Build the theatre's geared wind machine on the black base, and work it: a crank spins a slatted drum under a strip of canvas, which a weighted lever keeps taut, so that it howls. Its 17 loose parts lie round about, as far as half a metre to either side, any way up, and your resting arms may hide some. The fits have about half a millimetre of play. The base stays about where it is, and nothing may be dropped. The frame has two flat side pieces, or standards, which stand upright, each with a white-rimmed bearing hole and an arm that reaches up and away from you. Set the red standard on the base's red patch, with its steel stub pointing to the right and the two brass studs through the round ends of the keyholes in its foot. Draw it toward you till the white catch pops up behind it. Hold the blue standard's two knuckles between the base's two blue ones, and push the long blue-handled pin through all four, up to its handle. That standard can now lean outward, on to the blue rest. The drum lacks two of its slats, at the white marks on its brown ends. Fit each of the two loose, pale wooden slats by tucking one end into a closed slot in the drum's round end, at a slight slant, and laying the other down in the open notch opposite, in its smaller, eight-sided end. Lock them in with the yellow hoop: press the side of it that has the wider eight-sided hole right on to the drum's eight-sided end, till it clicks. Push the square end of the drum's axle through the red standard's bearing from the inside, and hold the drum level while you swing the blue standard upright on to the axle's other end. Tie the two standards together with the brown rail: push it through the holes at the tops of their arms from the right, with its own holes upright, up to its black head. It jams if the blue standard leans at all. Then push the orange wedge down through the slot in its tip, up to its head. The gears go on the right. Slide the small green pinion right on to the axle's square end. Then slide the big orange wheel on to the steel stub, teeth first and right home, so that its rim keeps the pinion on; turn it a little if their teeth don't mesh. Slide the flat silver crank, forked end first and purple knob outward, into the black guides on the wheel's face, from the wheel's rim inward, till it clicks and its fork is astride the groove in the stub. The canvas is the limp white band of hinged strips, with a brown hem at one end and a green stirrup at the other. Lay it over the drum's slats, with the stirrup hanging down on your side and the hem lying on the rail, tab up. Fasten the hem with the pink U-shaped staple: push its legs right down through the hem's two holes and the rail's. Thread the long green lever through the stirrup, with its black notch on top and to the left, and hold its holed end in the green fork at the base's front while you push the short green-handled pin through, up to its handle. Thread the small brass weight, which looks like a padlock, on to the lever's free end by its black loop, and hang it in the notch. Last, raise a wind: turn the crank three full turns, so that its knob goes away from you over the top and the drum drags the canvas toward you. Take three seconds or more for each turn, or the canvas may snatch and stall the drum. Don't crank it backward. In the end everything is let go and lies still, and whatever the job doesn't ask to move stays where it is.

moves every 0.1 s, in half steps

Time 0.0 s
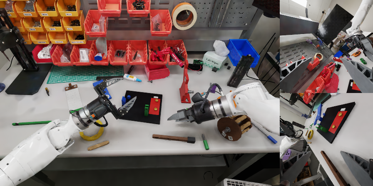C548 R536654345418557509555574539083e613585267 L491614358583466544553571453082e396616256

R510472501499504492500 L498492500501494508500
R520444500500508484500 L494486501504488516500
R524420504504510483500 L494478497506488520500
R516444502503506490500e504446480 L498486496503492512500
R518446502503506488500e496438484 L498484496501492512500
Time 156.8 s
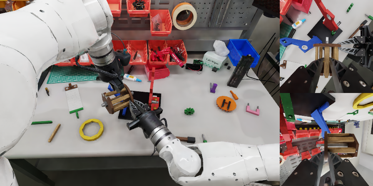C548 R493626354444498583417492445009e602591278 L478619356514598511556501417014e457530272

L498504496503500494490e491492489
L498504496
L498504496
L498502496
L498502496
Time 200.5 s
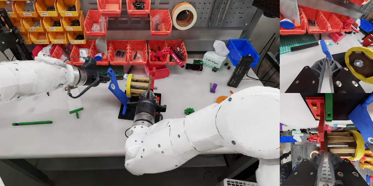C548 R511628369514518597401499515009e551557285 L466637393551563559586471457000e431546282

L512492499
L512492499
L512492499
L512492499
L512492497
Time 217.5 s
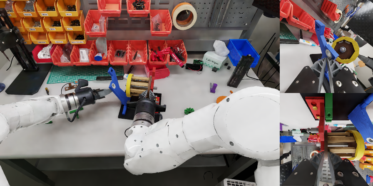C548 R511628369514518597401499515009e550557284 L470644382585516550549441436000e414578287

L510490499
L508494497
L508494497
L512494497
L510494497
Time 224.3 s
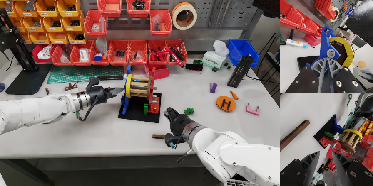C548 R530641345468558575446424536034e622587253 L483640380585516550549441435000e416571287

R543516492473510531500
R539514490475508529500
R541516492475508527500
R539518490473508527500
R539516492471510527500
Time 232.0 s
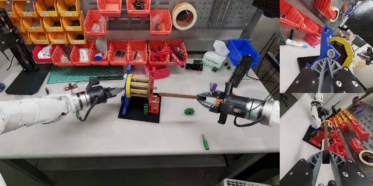C548 R559624356427534559509418557018e628592234 L483640380585516550549441435000e416571287

R496514565534504495490
R497512567534506495490
R494512565535506492490
R494514565535506492490
R494516537518502496490
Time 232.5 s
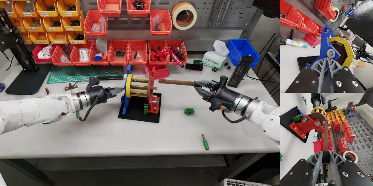C548 R559624373432516572507404527018e626595243 L483640380585516550549441435000e416571287

R493518533514504495490
R498508540521506494490
R492512539520504494490
R494514523510502497490
R494510519508502497490
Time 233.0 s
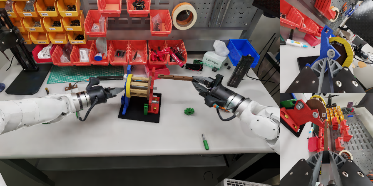C548 R559624381436507577504401512018e624597249 L483640380585516550549441435000e416571287

R498508520510504497490
R494510519510504497490
R493512515506502497490
R493512513506500497490
R497508514506502497490
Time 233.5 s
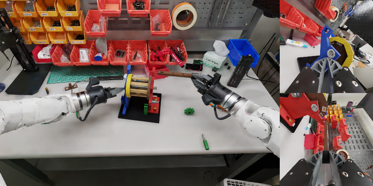C548 R560624386439502579502400504018e622599252 L483640380585516550549441435000e416571287

R495510515506502497490
R495508513506502497490
R495510507
R494510501
R496508498
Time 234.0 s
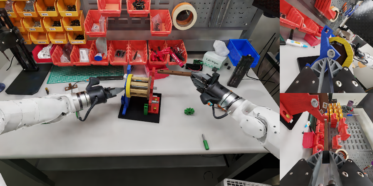C548 R560624388440500580501400501018e621599254 L483640380585516550549441435000e416571287

R496508498
R496508498
R496506500
hold
hold
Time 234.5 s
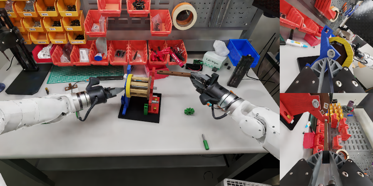C548 R559625388440501580500400501018e621600255 L483640380585516550549441435000e416571287

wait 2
R496498498
R490498497
R488498497498500500490
R492498499
R492494499
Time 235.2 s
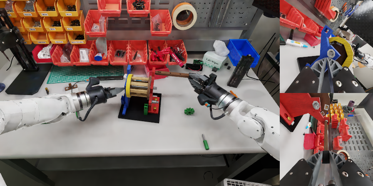C548 R557625388440502580500400502018e621600255 L483640380585516550549441435000e416571287

R492494501
R492494501
R488494501
R482494502
R480494500
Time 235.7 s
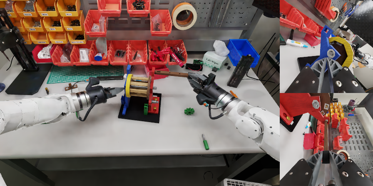C548 R556625388441502581500400502018e621600255 L483640380585516550549441436000e416571286

R500500500500500500490
R500500500
hold
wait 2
R500494496
R501490492498500500490
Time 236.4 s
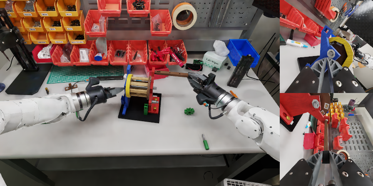C548 R556625388441502581500400503018e621599255 L483640380585516550549441436000e416571286

R501490492
R500490498498500502490
R498492500496500502490
R498492500502500500490
R496492500510500499490
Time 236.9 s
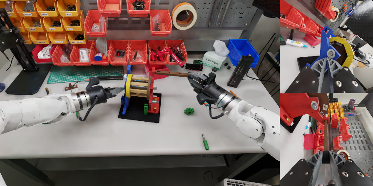C548 R556624387441502581500400502018e621599254 L483640380585516550549441435000e416571287

R496496498502500500490
R494502499492500501490
R490494501498500500490
R486494501
R482498502
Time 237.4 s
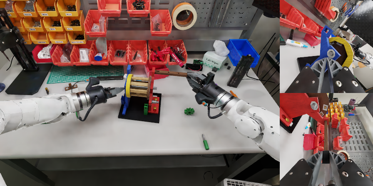C548 R555624388442503581500400503018e621599254 L483640380585516550549441435000e416571287

R482498500
R484498500
R484498500
R480498500
R482498500
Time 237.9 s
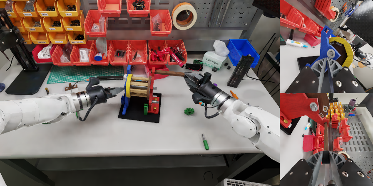C548 R552624388442503581500400503018e621599256 L483640380585516550549441435000e416571287

R480498500
R478498500
R478498500
R478498500
R478498500
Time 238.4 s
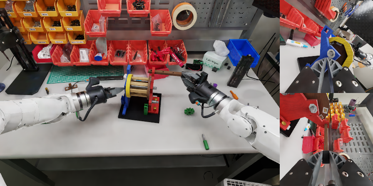C548 R549624389442503581500400503018e620599257 L483640380585516550549441435000e416571287

R480498500
R480498500
R478498500
R480498500
R480498500
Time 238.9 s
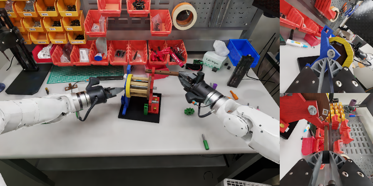C548 R546624389442503581500400503018e619600258 L483640380585516550549441435000e416571286

R478498500
R480498500
R478498498
R478498498
R478498500
